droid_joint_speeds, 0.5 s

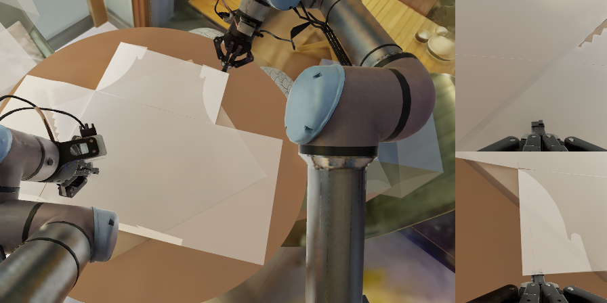R joints 74 -30 44 -78 -71 17, 762 -292 20, -30 42 -85, 63 76 15, 0. L joints 65 -68 120 -162 -104 94, 550 116 44, 18 -36 -91, 82 -46 34, 1. Camera 217 52 751, 36 -31 -88, -36 -91 18

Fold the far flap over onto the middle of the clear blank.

[0.01, -0.07, -0.02, 0.09, 0.00, 0.01, 1.00, 0.00, 0.00, 0.00, 0.00, 0.00, 0.00, 1.00]
